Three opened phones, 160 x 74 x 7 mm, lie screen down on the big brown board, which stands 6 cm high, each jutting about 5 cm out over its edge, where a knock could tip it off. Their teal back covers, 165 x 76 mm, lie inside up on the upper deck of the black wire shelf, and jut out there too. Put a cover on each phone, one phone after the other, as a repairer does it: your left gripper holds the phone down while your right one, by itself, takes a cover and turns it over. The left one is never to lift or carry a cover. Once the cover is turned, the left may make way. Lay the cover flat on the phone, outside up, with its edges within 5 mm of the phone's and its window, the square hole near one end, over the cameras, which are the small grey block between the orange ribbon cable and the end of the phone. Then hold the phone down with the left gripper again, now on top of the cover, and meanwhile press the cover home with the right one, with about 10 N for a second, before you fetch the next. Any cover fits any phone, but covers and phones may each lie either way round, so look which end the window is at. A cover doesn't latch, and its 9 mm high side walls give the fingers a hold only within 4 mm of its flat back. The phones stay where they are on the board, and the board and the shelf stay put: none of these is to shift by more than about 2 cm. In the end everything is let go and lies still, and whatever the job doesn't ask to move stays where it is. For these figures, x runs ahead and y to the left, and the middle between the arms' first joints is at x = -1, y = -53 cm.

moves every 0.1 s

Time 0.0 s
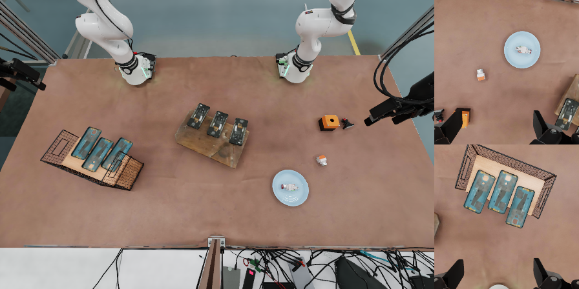C569 R354610336498600502400498497089e360562450 L618619311491599493401490490089e624565435

R501504501502499502500 L495502502500501500460
R502509501504497505500 L490505505500501500460
R505518503509494511500 L480510510500502500460
R507526504513491516500 L471514514500503500460
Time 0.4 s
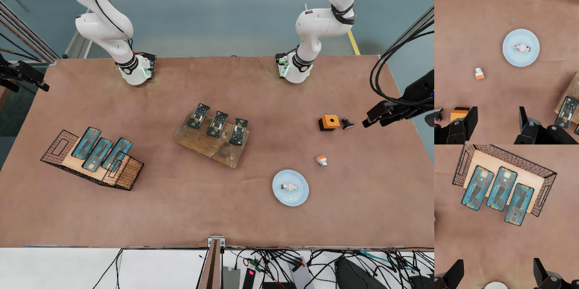C569 R355613337493600507400493494089e361562448 L616621312491599494401490492053e623565435

R511537504518487523500 L459519521500505501460
R513543504521484528500 L451522527499505501460
R516550504524480534500 L441526534499506501465
R519554504526477538500 L434530540499506502481
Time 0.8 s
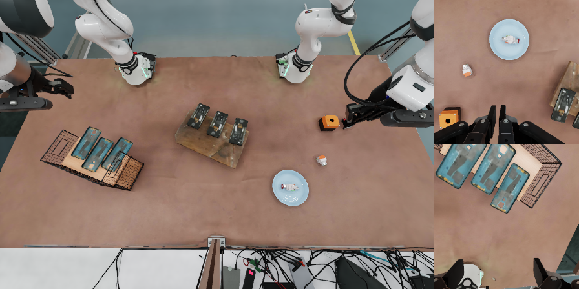C569 R359626340463590523409470471089e365564438 L601629317491600497400491500005e621564438

R521555503525475540500 L428533544499507502491
R522554503523472541500 L425535546500507503500
R522552502521470541500 L425536547500507503500
R522548502519467540500 L425537546500507503500
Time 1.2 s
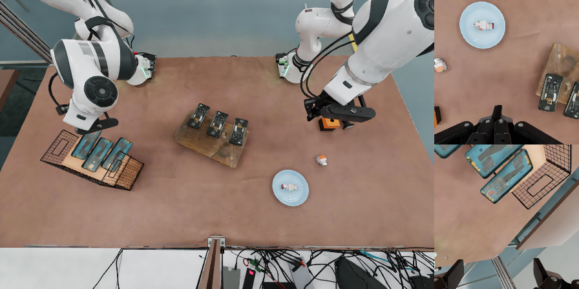C569 R367644341423559524441450437089e373569425 L577641329490599499401490510000e618563444

R523546501517465539500 L426536544500507503500
R523543500516463537500 L426536543500507503500
R524542498514460536500 L426535543500507503500
R524541497514458535500 L426535542500507503500
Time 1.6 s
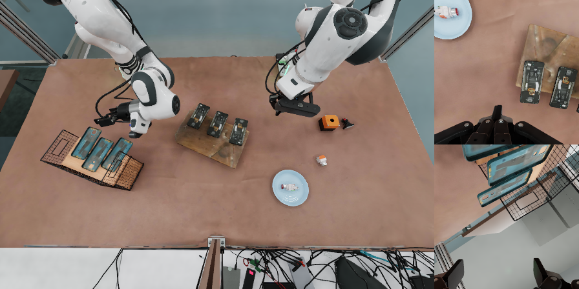C569 R376660341403524496491449414089e384575417 L554652341489599501403489519000e615562446

R524541495513456533500 L425536540500507503500
R525541495513455532500 L423538538501507503500
R525543493514453530500 L423539535502507504500
R526545493514452528500 L423540533502507504500
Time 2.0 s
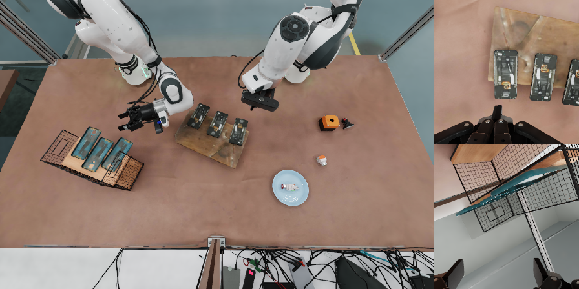C569 R384674339412496454545466417089e392581413 L532664354488599502405487529000e611563443

R523543494514454524500 L430536529502506503500
R521540496514457522500 L436533526502505502500
R517533497512463518500 L446525519501504502500
R514527497510469515500 L454519513500504501500
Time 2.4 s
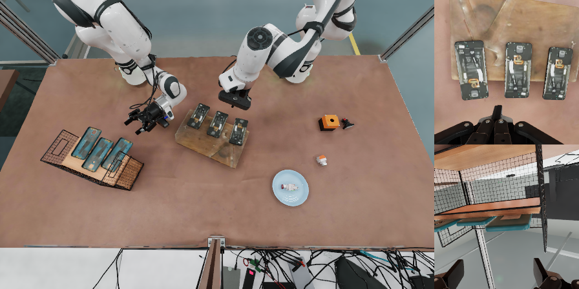C569 R390687337441488420580489442089e396585411 L514674364485599506408484535000e606566437

R510519498508476511500 L465513506499503501500
R508513499506482509500 L472509502
R506506500504488506500 L482504498
R505502500502492504500 L488500495
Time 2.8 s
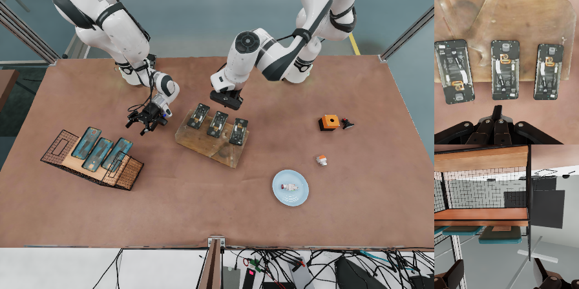C569 R392691337455488412589498455089e396585410 L507678367484598508409483537000e603568433

R504500500502495502500 L492498494
R504499500501496502500 L494497494
R503499500501497502500 L494497495
R503498500501497502500 L495498495
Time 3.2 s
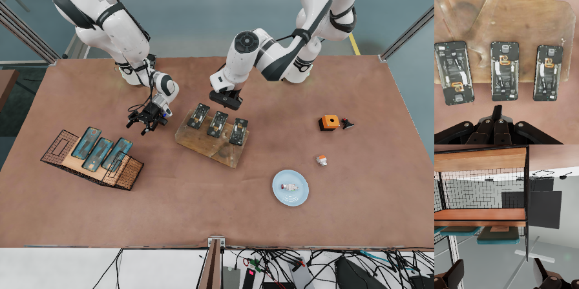C569 R392691337457488411590499457089e397585410 L506678366485599507409483537000e603568433

R502498500501497501500 L495498496
L496500498
R500498500 L497501499
R499497500
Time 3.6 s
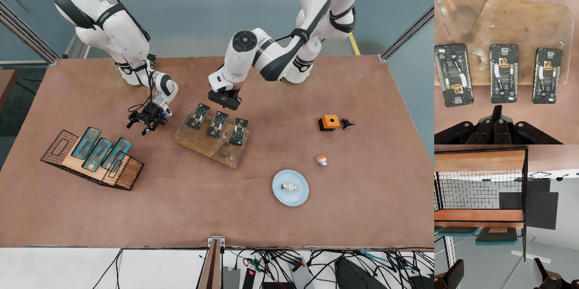C569 R393692337459488410591500459089e397585411 L505677365485599506409484537000e602568432

R500496500
R500496500
R500496500
R500496500
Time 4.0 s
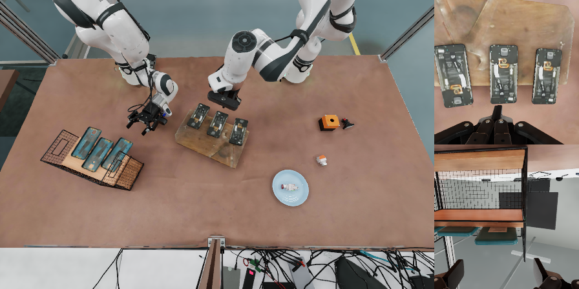C569 R393692337459488410591500459089e397585411 L505678365485599506409484537000e602568432

R499497500
hold
hold
hold
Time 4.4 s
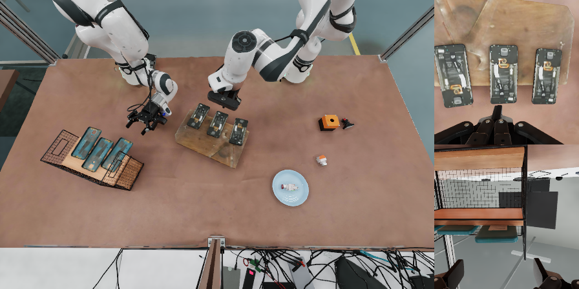C569 R393691337459488410591499459089e396584412 L505678365485599506409484537000e602569431

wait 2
R499502499 L497508498
R499502498 L493517496
R497504495 L484539490
R496506493 L475559486
R493508490 L471573484
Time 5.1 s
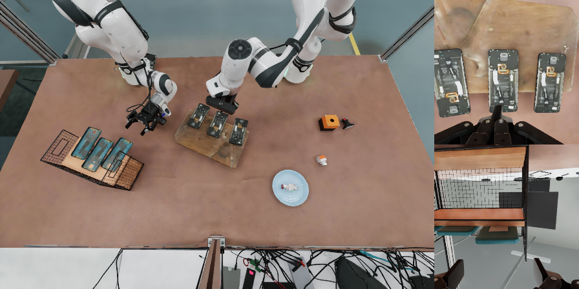C569 R392691336459488409591500459089e396584411 L502687363485599504409485537000e599572426

R492510488 L469579483
R491512486 L475572485
R490514486 L482561488
R489515484 L490543491
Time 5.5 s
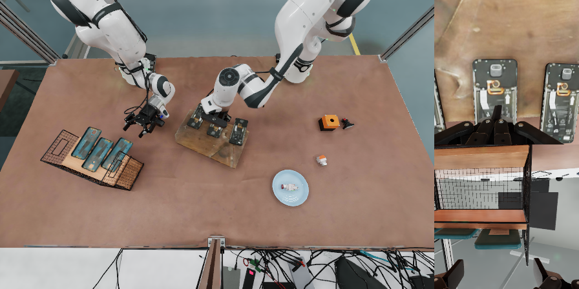C569 R389691333460488409592500460089e395584411 L495709360484599506409483537000e591582414

R489516483 L495529494
R489516481 L498516495
R489516479 L500509496
R490516478 L501506496
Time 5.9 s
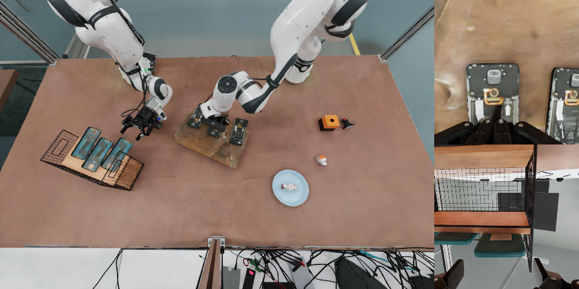C569 R387692329461488409592501460089e394585409 L494714359484599506409483537000e588586411

R490515477 L501506497
R491515478 L501507497
R492514479 L501508497
R494514483 L501509497
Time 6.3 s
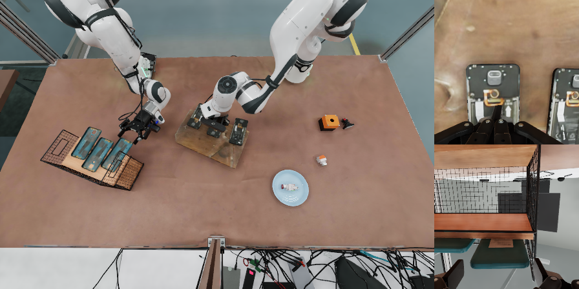C569 R384692324460489409592500460089e392585408 L494715359484599506409483537000e588586411

R496514485 L501509497
R497514489 L501509497
R498513491 L501509497
R499513492 L501507497
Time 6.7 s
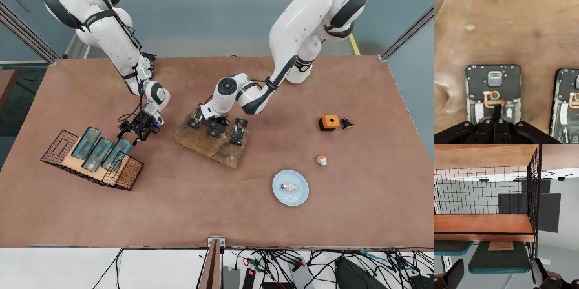C569 R384692323460489409592500460089e392585407 L494717359484599506409483537000e588587410

R499513492 L501506497
R499513492 L501505497
R499513492 L501504497
R498513493 L501504497
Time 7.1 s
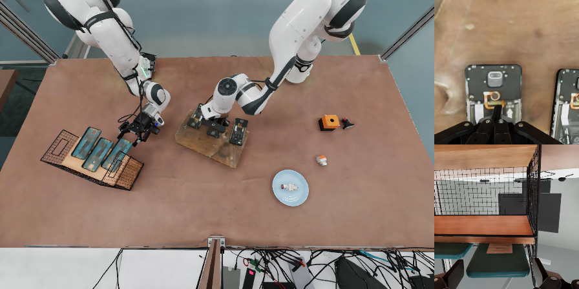C569 R383694322460489409591499459089e392586406 L494717359484599506409483537000e587587410

R499510496 L501504497
R500506499 L500503498
L500503499
R502497502 L500503499
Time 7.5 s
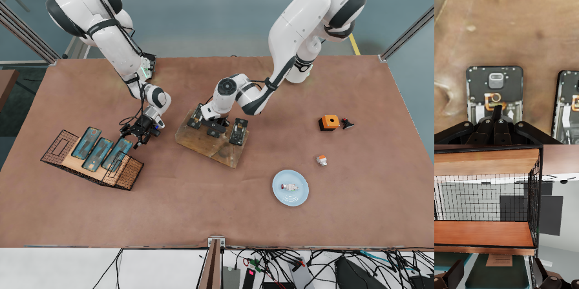C569 R383697320459489410591500458089e393589403 L494718359485599506409484537000e587587410

R501495503 L500503499
R500495502 L500503500
R499496502 L500502500
R498497502 L500502500
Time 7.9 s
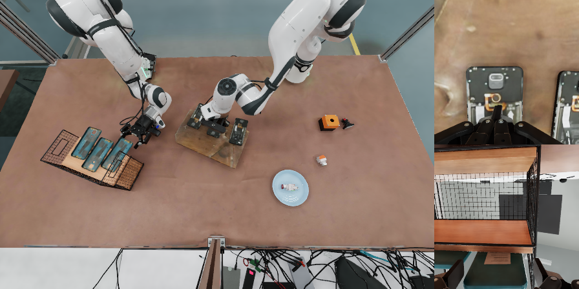C569 R384696320459488410591500459089e393589403 L494718359485599505409484537000e587587410

R498497502 L500502500
R498497502 L500502500
R498497502 L501502500
R499497502 L501502500
R499497502 L501502500
R499497502 L501502500
R499497502 L501502500
R499497502 L501502500
R499498502 L501502500
L501502500
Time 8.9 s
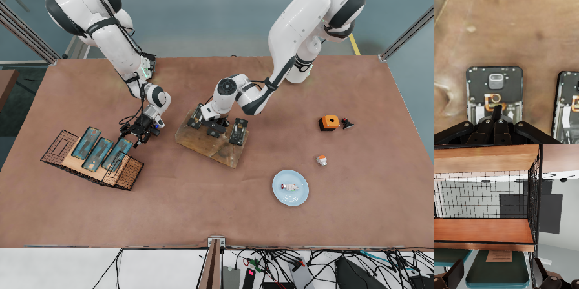C569 R383695321459488410591500459089e393589404 L494718359485599505409484537000e587587410

L501502500
L501502500
L501502500
L501502500
R500502499500500500460 L501502500
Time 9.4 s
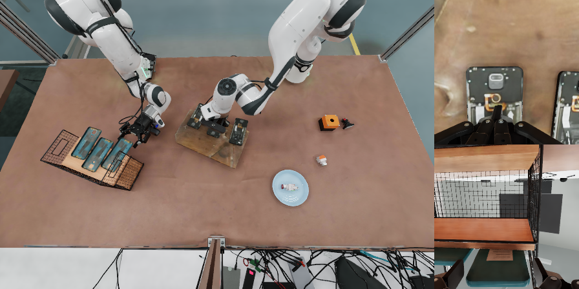C569 R383695321459488410591500459088e392588404 L494718359485599505409484537000e587587410

R500502499500500500460 L501502500
R500502499500500500460 L501502500
R500502499500500500460 L501502500
R500502499500500500460 L501502500
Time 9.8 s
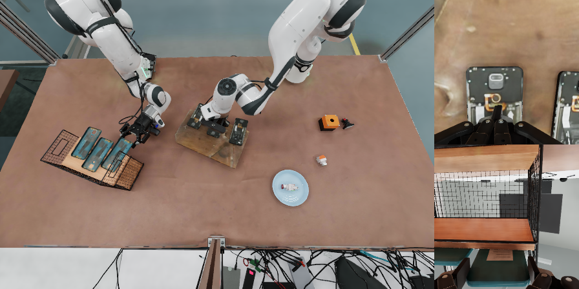C569 R383695321459488410591500459076e392588404 L494718359485599505409484537000e587587410

R500502499500500500460 L501502500
L501502500
L501502500
L501502500
L501502500
L501502500
L501502500
R501500500 L501502500
R501497501 L501502500
R503492507500500498490 L501502500
R505487513499500497490 L501502500
R509480526497499493490 L501502500
R512472538496500490490 L501502500
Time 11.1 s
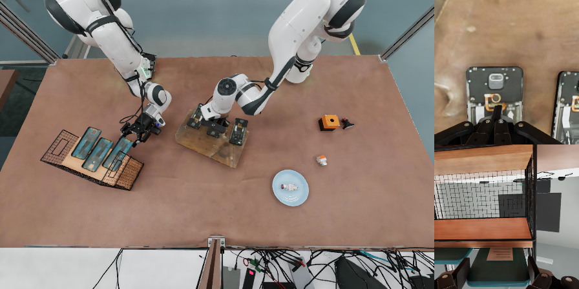C569 R385695323459489409591495459076e393587406 L494718359485599505409484537000e587587410

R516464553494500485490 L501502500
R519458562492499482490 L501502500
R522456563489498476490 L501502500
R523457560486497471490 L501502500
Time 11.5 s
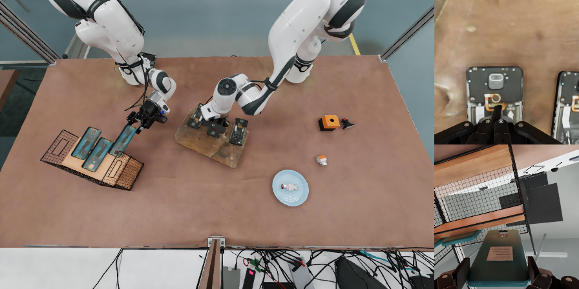C569 R391688339457492410588473461076e393580416 L494718359485599505409484537000e587587410

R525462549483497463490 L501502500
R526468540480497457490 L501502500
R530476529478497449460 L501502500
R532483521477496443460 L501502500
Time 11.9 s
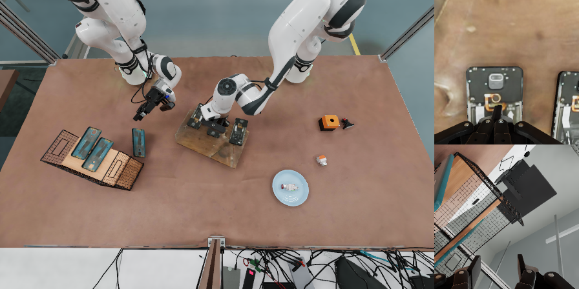C569 R400681350458494409566429475047e392574426 L494718359485599505409484537000e587587410

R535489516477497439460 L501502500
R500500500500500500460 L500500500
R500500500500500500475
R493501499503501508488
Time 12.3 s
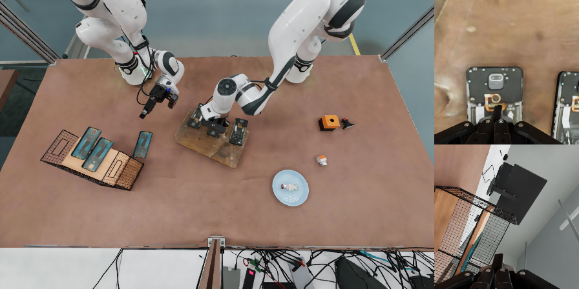C569 R405681352459496409543411484001e391572429 L494718359485599505409484537000e587587410

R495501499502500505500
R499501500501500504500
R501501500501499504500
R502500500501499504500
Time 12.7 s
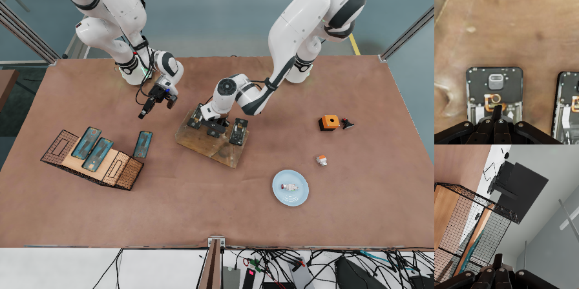C569 R404681352459496409544412484000e391572429 L494718358485599505409484537000e587587410

R502500500501499504500
R502500500501499503500
hold
hold
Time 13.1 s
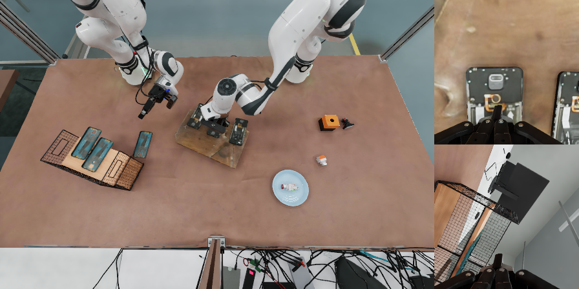C569 R404681352459496409547413483000e391572429 L494718358485599505409484537000e587587410

hold
hold
hold
hold
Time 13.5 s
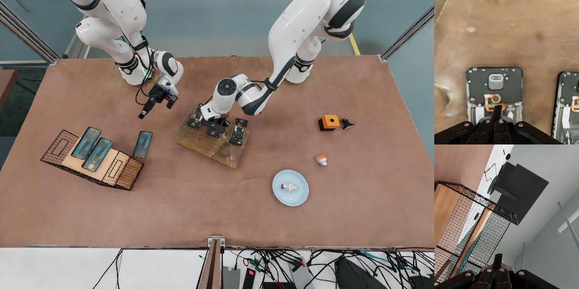C569 R404681352460496409547413483000e391572429 L494718358485599505409484537000e587587410

hold
R499500500500502497540
R498500501500504493540
R495502501501509485540
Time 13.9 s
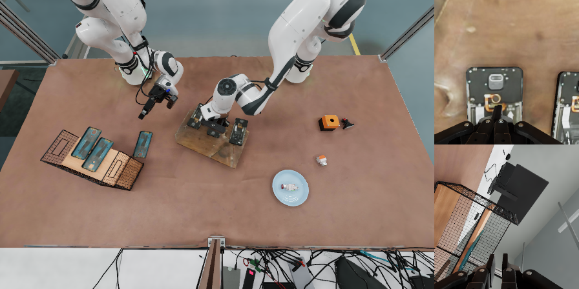C569 R404682352460497409546413483020e391572429 L494718358485599505409484537000e587587410

R492503502503514478540
R488504503504521468540
R485501502505526460540
R484500503505530454535
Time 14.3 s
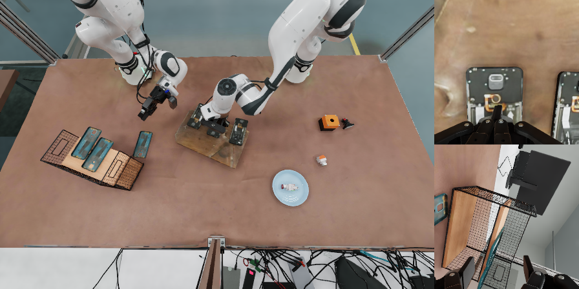C569 R401686352446514417518406472073e387570431 L494718358485599505408484537000e587587410

R484500503505531450522
R484502504504532448509
R484505505503533447500
R485509505503533447500
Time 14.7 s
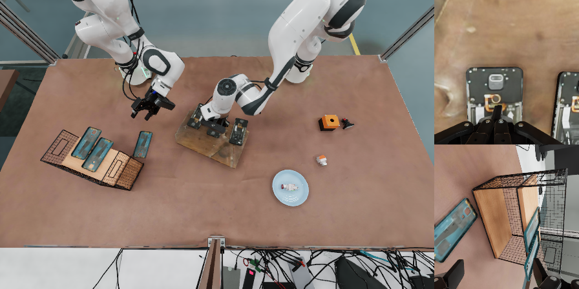C569 R397690353438549439464413467088e377565440 L494718358485599506408484537000e587587410

R486513506503533448500
R486517508502533448500
R486519509502534448500
R488519508502533450500
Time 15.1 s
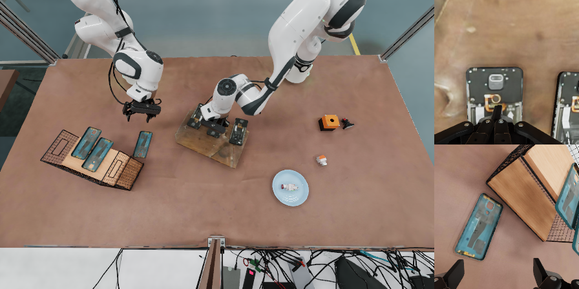C569 R392699354454580461419445480088e369563446 L494718358485599506408484537000e587587410

R490517507502532453500
R493513504501528459500
R495509502500524465500
R497503499499518473500
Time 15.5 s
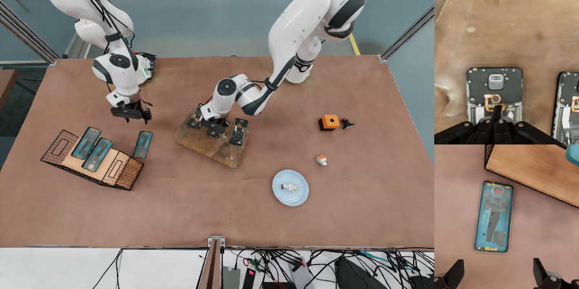C569 R389707357480595475402480502088e365562446 L494718358485599506408484537000e587587410

R499500497498514479500
R501495495498510486500
R503492494497507491500
R505491493497505494500
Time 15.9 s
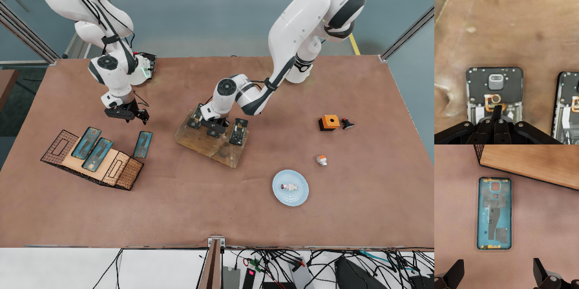C569 R388709358489597478401491510088e363562445 L494718358485599506408484537000e587587410

R506490493497504495500
R506490493497504495500
R506490493497504495500
R504491494497503496500
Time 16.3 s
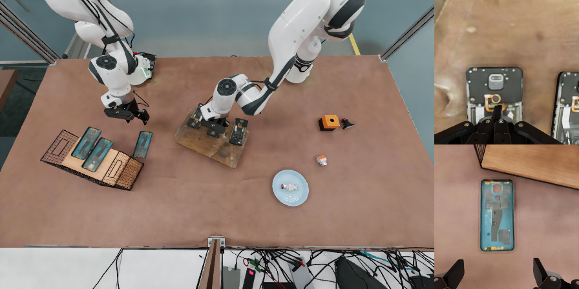C569 R389708357491597477401494512088e363562445 L494718358485599506408484537000e587587410

R502492496498501497500
R500493498
R499495500
R499497501
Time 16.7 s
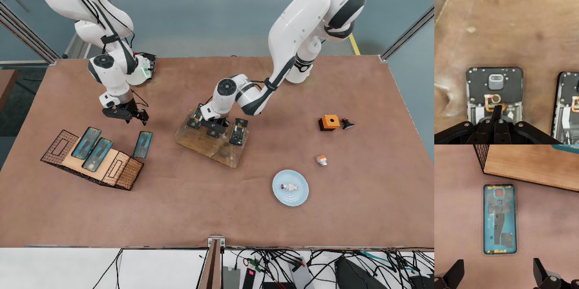C569 R389707355493597475401496513088e363562446 L494718358485599506408484537000e587587410

R500499503
R500500502
hold
hold
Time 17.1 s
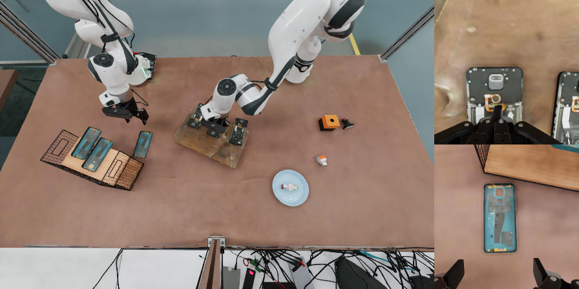C569 R389706356493597475401496513088e363562447 L494718358485599506408484537000e587587410

hold
hold
R499506498502500500500
R499511497503500500500
R498522495506500500500
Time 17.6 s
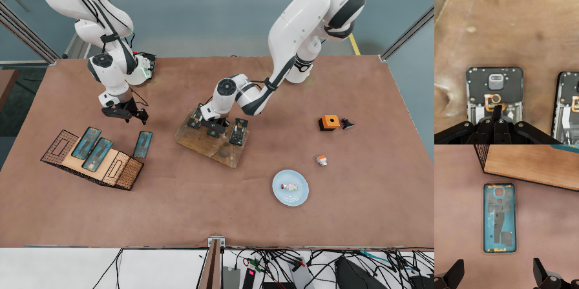C569 R389706356494597476401497513088e363562446 L494718358485599506408484537000e587587410

R498533493509500500500
R498548490511500499500
R499558485512500499500
R500562481511500500500
